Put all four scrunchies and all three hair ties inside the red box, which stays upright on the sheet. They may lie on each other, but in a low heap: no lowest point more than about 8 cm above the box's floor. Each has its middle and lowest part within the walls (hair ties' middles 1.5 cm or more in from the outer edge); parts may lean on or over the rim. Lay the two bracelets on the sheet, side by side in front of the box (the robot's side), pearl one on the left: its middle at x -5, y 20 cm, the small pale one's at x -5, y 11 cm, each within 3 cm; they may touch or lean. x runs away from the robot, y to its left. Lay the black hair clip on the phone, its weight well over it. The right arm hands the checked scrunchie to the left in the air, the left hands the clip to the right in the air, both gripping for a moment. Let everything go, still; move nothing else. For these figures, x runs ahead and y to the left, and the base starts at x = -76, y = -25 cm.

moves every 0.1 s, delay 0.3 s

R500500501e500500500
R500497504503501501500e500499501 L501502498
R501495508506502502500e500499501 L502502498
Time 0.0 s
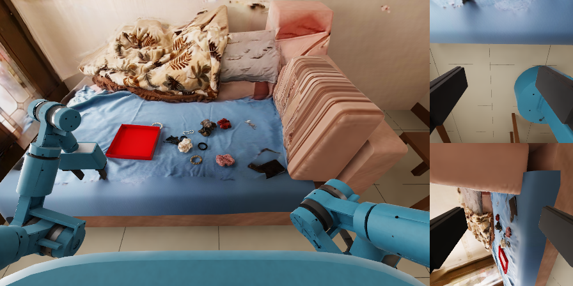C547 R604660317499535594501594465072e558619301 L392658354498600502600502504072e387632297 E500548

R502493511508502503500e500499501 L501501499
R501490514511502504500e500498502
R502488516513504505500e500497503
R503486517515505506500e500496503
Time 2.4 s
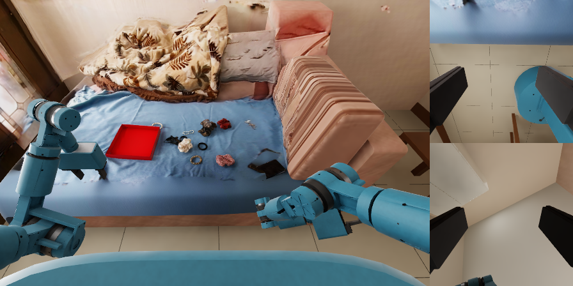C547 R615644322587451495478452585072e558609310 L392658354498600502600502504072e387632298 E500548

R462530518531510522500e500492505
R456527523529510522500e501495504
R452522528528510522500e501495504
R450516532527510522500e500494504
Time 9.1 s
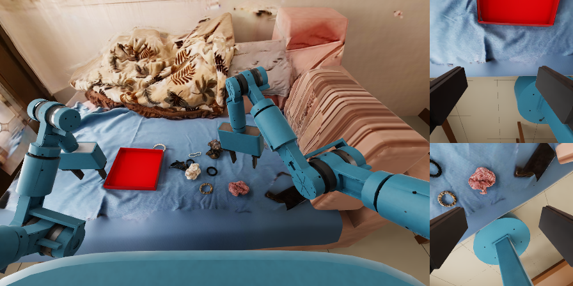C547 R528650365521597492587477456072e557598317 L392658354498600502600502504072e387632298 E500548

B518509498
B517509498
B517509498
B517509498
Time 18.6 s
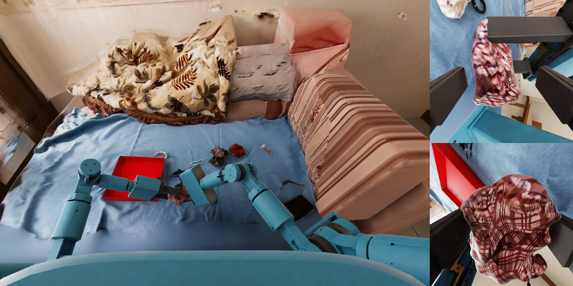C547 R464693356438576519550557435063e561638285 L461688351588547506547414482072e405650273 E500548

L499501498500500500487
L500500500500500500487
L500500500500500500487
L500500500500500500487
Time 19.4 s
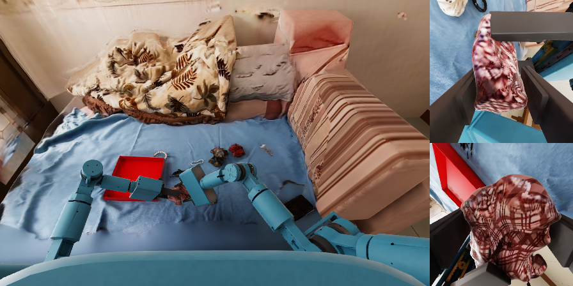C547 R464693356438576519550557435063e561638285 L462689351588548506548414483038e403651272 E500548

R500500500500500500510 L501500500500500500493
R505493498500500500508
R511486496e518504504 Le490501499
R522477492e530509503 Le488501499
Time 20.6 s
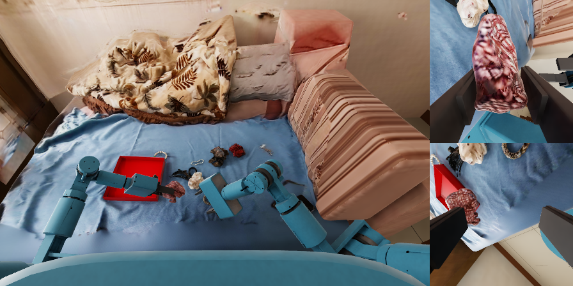C547 R491683339454585524557549434072e582647279 L453690356583556508556421476038e395649275 E500548

R536509464503502488500 L447513528510504517490
R526507475502502492500 L467522517506503511490
R515504484501501495500 L487529507502501505490
R508502492e507498505 L496524501
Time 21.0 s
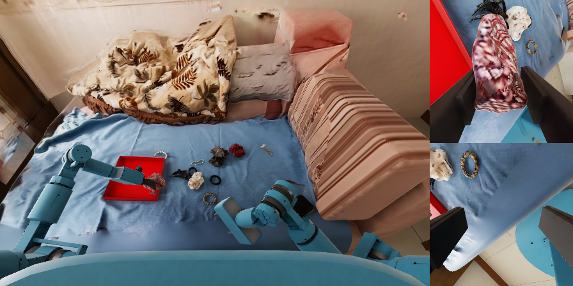C547 R509688321474592530563539433072e589651270 L430695368565574514573444460038e385645282 E500548

R501501498e507496510 L499518500
L500509500500500500528
L500501500500500500528
L500500500500500500518
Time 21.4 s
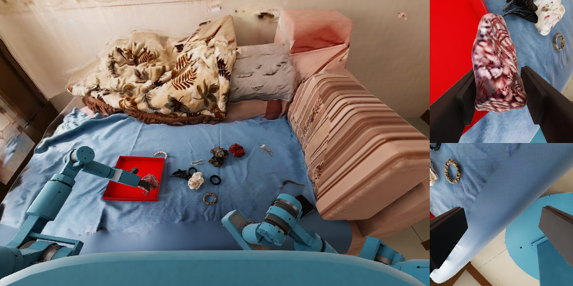C547 R516689315482593531565536433072e593652268 L423705371559579516576451457038e381643284 E500548

hold
hold
hold
hold
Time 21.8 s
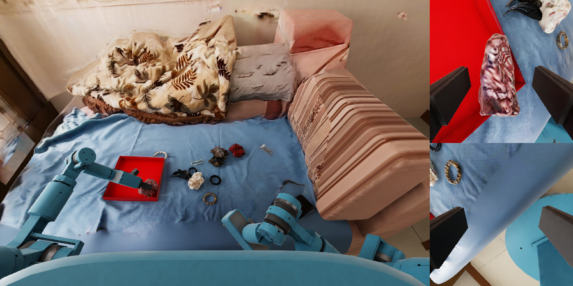C547 R516689315482593532565536433072e593651269 L423707371559579516576451457065e381643284 E500548

L494492499
L488484497
L483471496
L480460495
L487466498
L494475501
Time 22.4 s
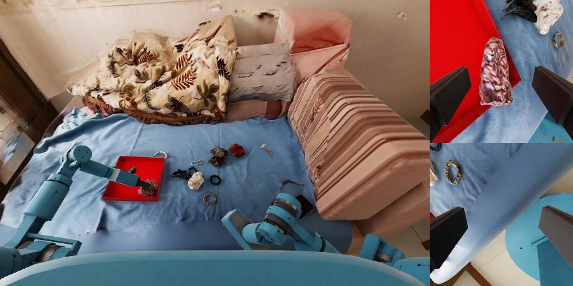C547 R516689315482593532565536433072e593651269 L420701371559579516576452456065e380643284 E500548

L498488500
L500498501
hold
hold
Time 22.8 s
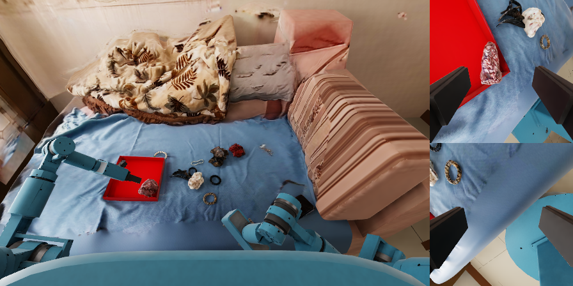C547 R516689315482593532565536433072e593651269 L416689369559579516576452457065e376642284 E500548

B502496494
B503491489
B505487486
B506483482
B506482481
B506482481
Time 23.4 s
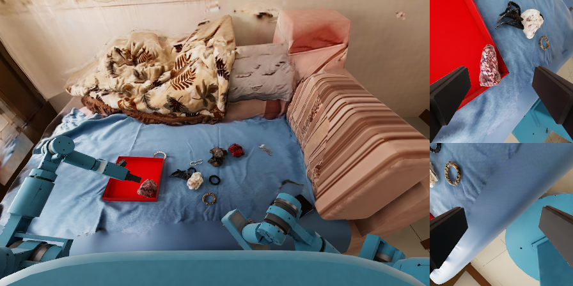C547 R516689315482593532565536433072e594651269 L417688370559579516576452456065e376642284 E500548

B505482481
B505482481
B505482481
B506482481
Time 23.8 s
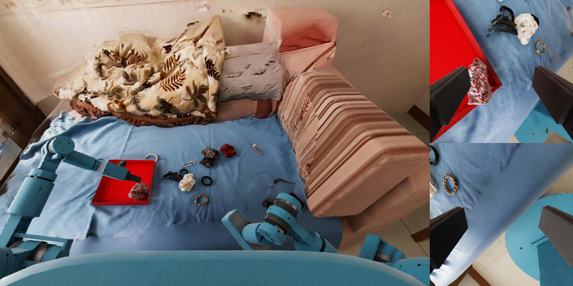C547 R523687315482593532565536432072e600649268 L423686370559579516576452456065e382639284 E500548

B506482480
B506482480
B506482481
B506482481
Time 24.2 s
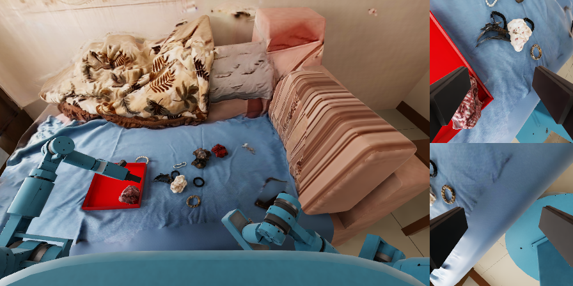C547 R516688314482593532565536432072e593650267 L416687368559579515576452456065e375640283 E500548

B506482481
B506482481
B506482480
B506482480
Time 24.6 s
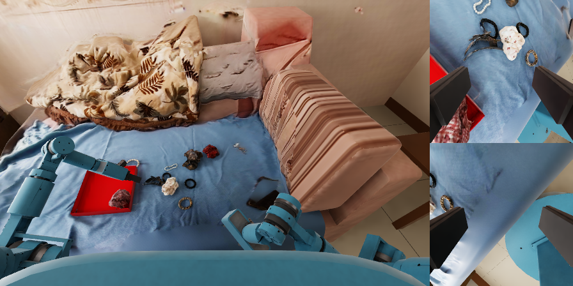C548 R517690312482593532564536432072e594652265 L418689368560579515575452456065e377642283 E500548

B505482480
B505482481
B505482481
B506482481
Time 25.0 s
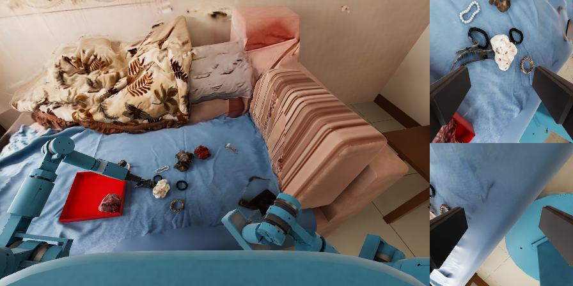C548 R520691315482593532564536432072e597653268 L420690370560579515576452456065e379644284 E500548

B506482481
B506482481
B506482481
B506482481
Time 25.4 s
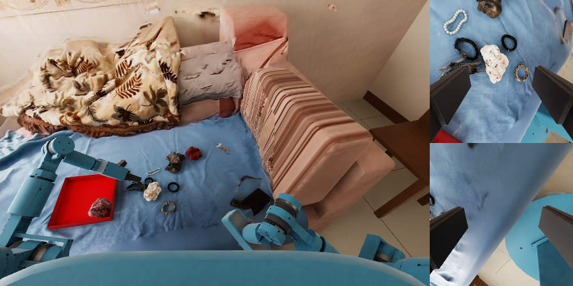C547 R521687315482593532565536433072e598649268 L421686369559579516576452456065e380639283 E500548

B506482481
B506482480
B506482480
B505482480
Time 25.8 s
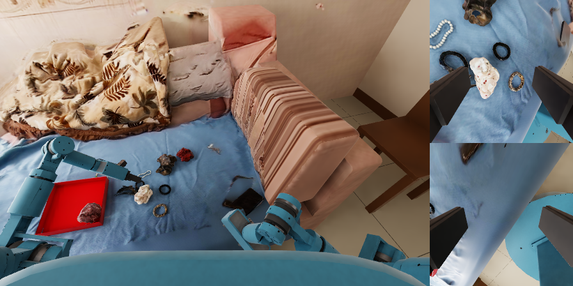C547 R520686314482593532564536432072e597648268 L421685369559579515576452456065e380638284 E500548

B505482480
B505482481
B505482481
B505482481
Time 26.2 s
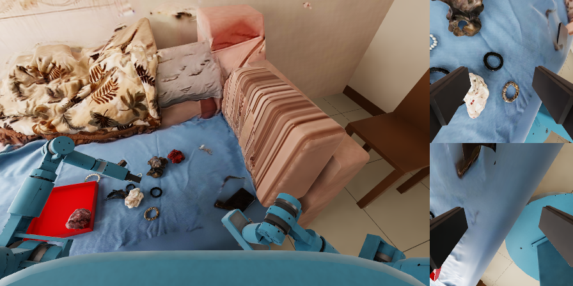C547 R520685315482593532565536432072e597646268 L420684369559579516576452456065e379637284 E500548

B504482481
B504482481
B504482481
B504482480
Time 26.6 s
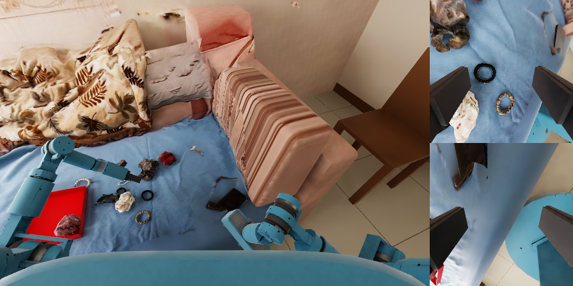C548 R518690313482593532565536433072e596652267 L419689368559579516576452456065e378642282 E500548

B504482480
B504482481
B504481481
B504481481
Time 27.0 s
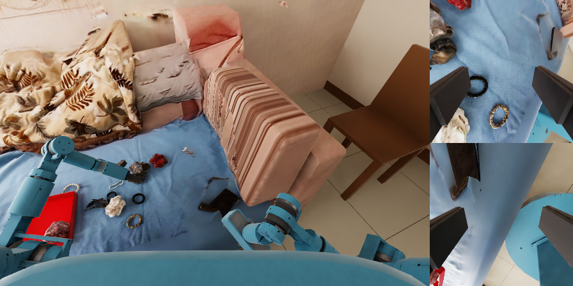C547 R519687315482593532565536433072e597649269 L420686369559579516576452456065e379640283 E500548

B504481481
B504481480
B504482480
B503482481
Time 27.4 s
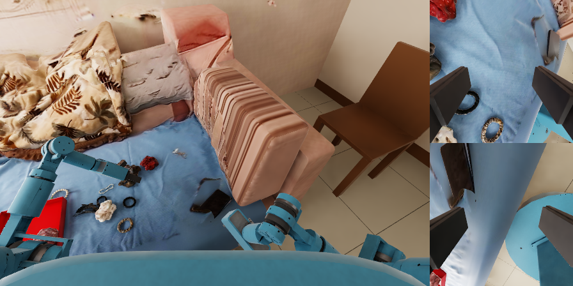C548 R520687314482593532564536432072e597649267 L421686369559579515576452456065e380639284 E500548

B502487486
B501491491
hold
hold
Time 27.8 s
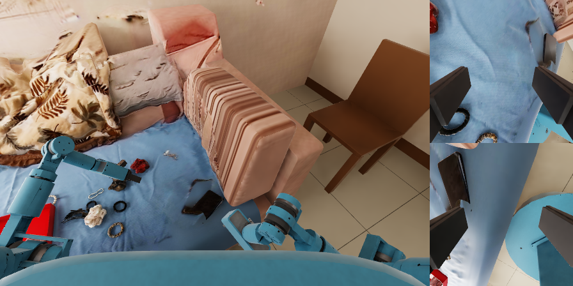C548 R521688315482593532565536433072e598650269 L421687369559579516576452457065e380641283 E500548

hold
hold
hold
L495503496497496502493
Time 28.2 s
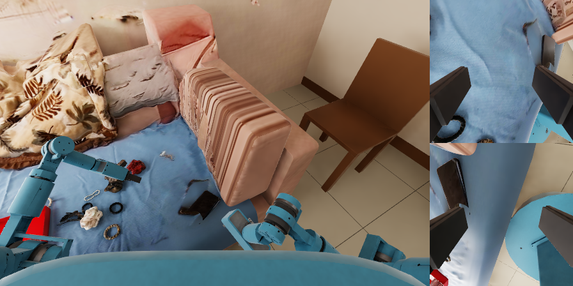C547 R523685314482593532565536433072e600647267 L423684368559579516576452456065e382637282 E500548

L490506493493493504493
L482512487488486508487
L475517482484479512487
L473520479483475514487
L471520478484472515487
L471520477486472515489
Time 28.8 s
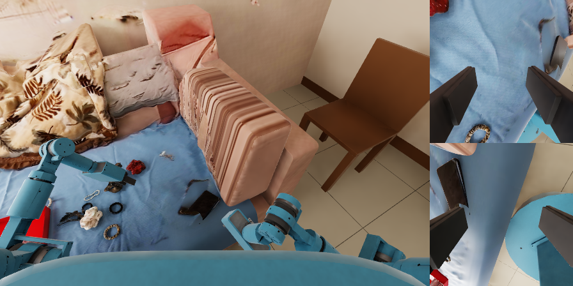C547 R523685314482593532565536433072e600647267 L415687364549586514586454479049e383639280 E500548

L471521477488471516495
L472520479491472516500
L475518480493474515500
L482513485495481511500
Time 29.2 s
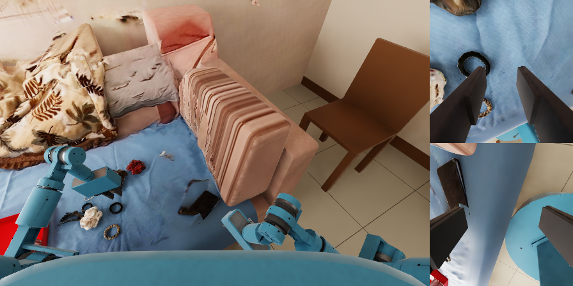C547 R523685314482593532565536433072e600647267 L402696354522597507593477529031e388642276 E500548

L490509490497489506500
L495504495499495503500
hold
hold
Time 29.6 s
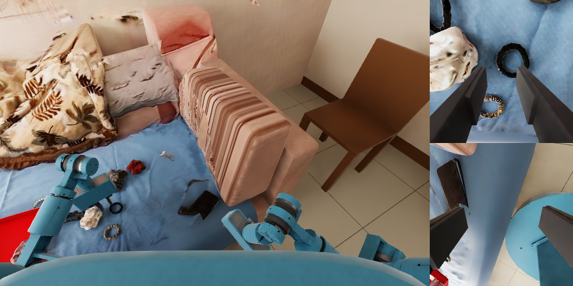C547 R523685314482593532565536433072e600647267 L392703347502600502580498560030e394645273 E500548

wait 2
L501505501500495500500
L503509501500491500500
L506516501499486500500
L507521502499482500500
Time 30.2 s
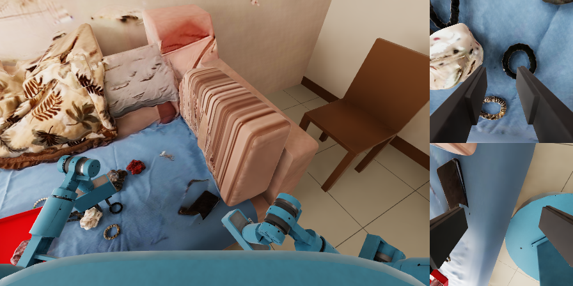C547 R523685314482593532565536433072e600647267 L392704346500600501577499563030e396645272 E500548

L505518500500488499500
L502513499500495499500
L501509499
L500507500
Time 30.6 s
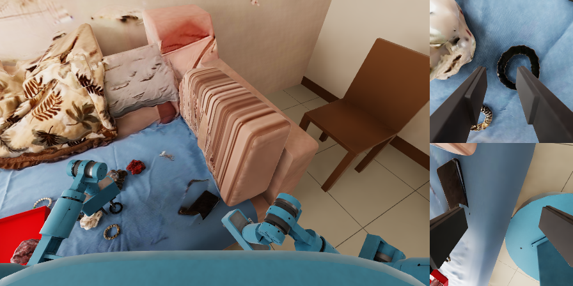C547 R523685314482593532565536433072e600647267 L394711347500600501563499578030e400646272 E500548

L500506500
L500505500
L500503500500500500470
L500502499500500500470
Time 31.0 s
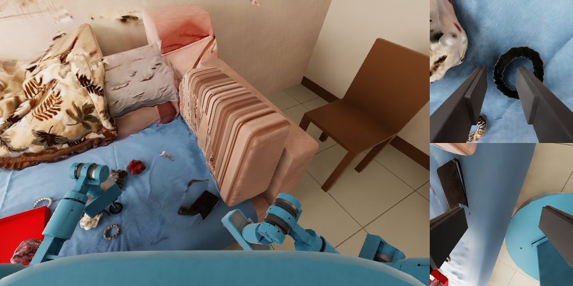C547 R523685314482593532565536433072e600647267 L394715347500600501560499580030e401646272 E500548

L500501499500500500483
L500500500500500500491
L500495500500500500491
L500489500500500500491
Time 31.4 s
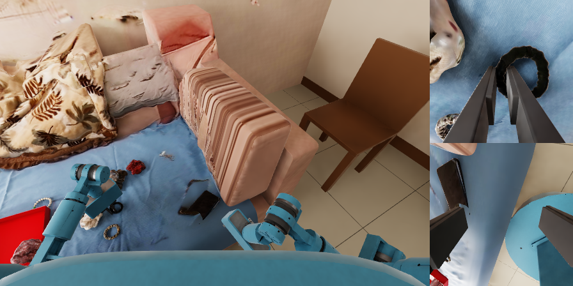C547 R523685314482593532565536433072e600647267 L394716347500600501560499580010e401646272 E500548

L500481501
L500475501
L500480501
L500486501
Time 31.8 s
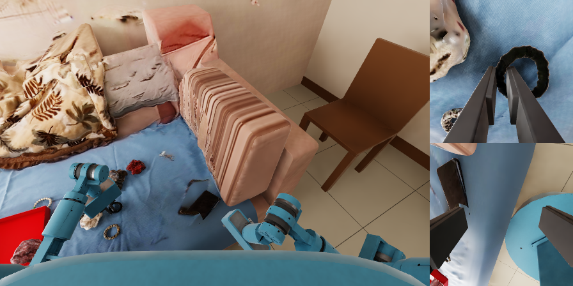C547 R523685314482593532565536433072e600647267 L394713346500600500560499580010e401646272 E500548

L500493501
hold
hold
hold
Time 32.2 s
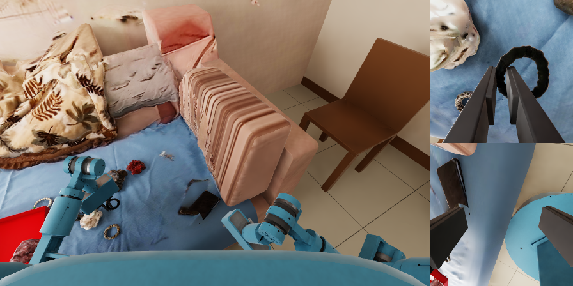C547 R523685314482593532565536433072e600647267 L394706346500600501560499580010e402645273 E500548

L496493498500500500507
L492486497
L480478492
L468473488
L455482483
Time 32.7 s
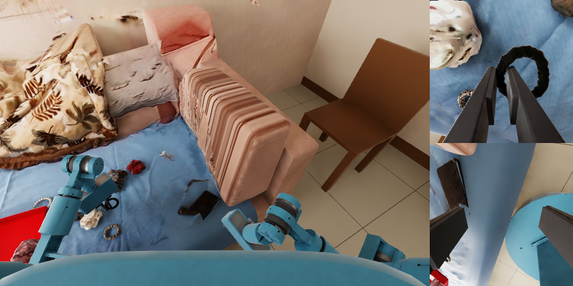C547 R523685314482593532565536433072e600647267 L393703346500600500560499580010e401645273 E500548

L448491480
L445496477
L444499477
L443500477
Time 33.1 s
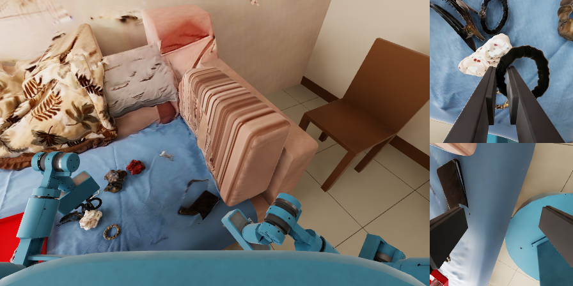C547 R523685314482593532565536433072e600647267 L378694340501600501560499580010e393645271 E500548

L444499477
L443499476
L443499476
L444502477
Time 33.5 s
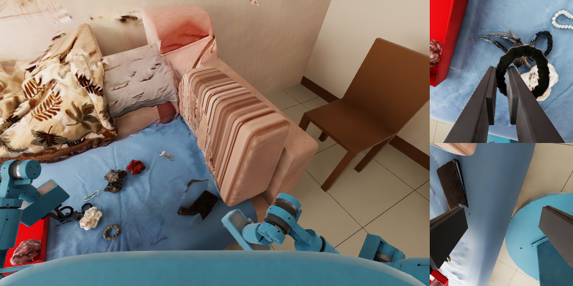C547 R523685314482593532565536433072e600647267 L354694330501600501560499580010e378644263 E500548

L444503477
L456518481
L466533485
L483534490
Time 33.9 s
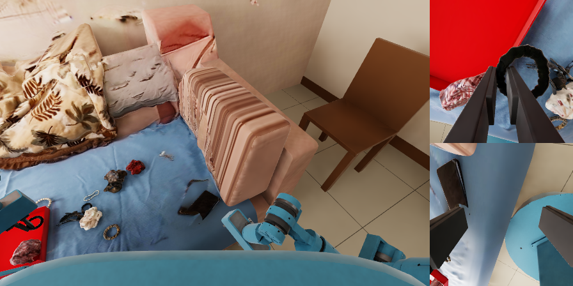C547 R523685314482593532565536433072e600647267 L330694320501600501560499580010e365641256 E500548

L496531496
L500524499
L500518499
L500508499500500501520
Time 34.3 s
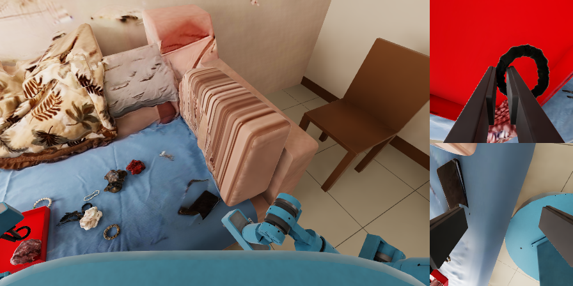C547 R523685314482593532565536433072e600647267 L318706315500600501559499580010e360639252 E500548

L501501500500500501520
L500500500500500500510
hold
hold
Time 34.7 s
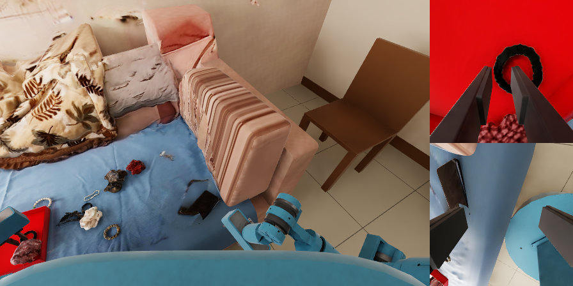C547 R523685314482593532565536433072e600647267 L318713315499600501560500580024e361639252 E500548

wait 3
L502491501
L503482500
L511467501497500497500
L519455501495500494500
L532456503494499494500
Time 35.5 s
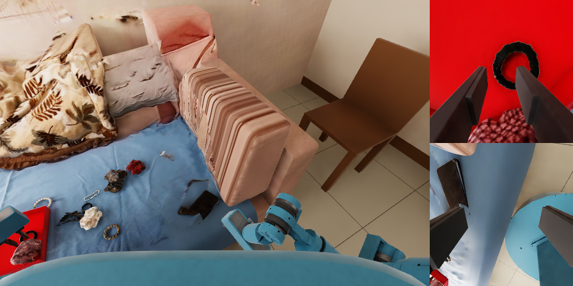C547 R523685314482593532565536433072e600647267 L319710315499600501560500580029e361639252 E500548

L545461503493499495500
L555477505497500498500
L561491506500500500500
L564498503499500501500
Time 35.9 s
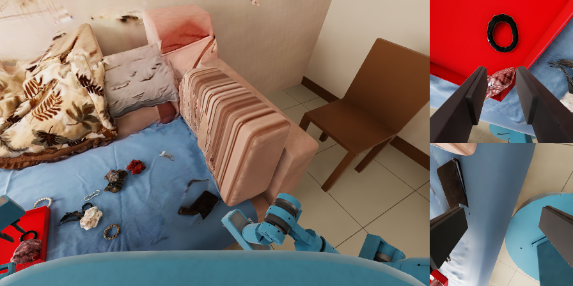C547 R523685314482593532565536433072e600647267 L330693314507599491559503581029e362638258 E500548

L564500503499499502500
L565501503499500501500
L565501503499500501500
L564507503499500502500e553509502
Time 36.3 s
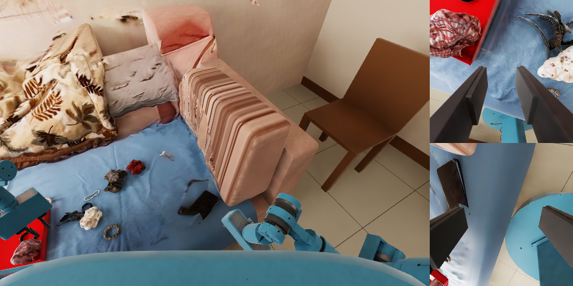C547 R523685314482593532565536433072e600647267 L356688316507599489557505582029e377644261 E500548

L563512502499500503500e553508499
L554523502503499502500
L544534502507500502500
L527530498508500502500
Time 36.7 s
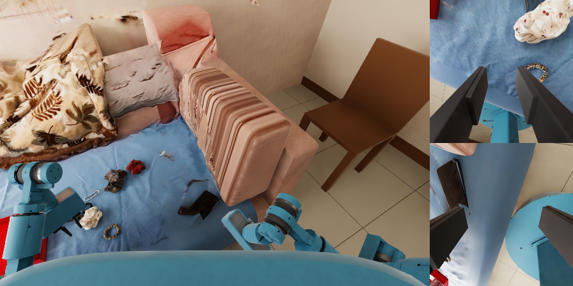C547 R523685314482593532565536433072e600647267 L383690317503599487556509582029e396649261 E500548

L514521498508500501500
L506512497504500500500
L502503497
hold
